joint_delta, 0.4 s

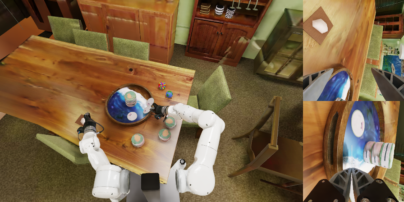R joints 8 -65 -53 -74 8 -17 -10, 586 14 80, 42 68 -60, 30 52 80, 0. L joints -87 91 53 -127 -101 15 59, 464 451 197, 85 31 -43, 40 15 90, 68. Camera -117 -8 1259, 56 1 -83, -1 -100 -2

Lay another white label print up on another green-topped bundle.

R633653472276582591564499 L500500500500500500500501
